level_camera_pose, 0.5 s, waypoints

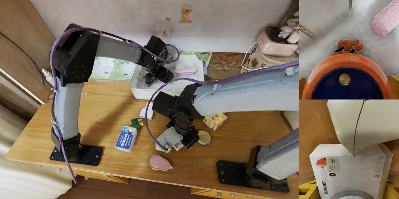R 78 531 199, 1 100 0, -61 1 79, 57. L 26 522 541, 39 84 39, 70 0 -71, 90. Camera 543, -6 81 59, 100 8 0
R520633300501600500439501579057 L507631385539584539570500429090

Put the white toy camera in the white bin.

R520633300501600500439501579016 L507626386539584538570500429090
